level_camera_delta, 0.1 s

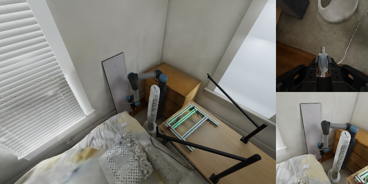R -62 1808 1374, 34 94 -2, -48 16 -87, 16. Camera 2120, 0 72 70, 100 0 0

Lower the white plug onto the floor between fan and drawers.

R575595539495478488484
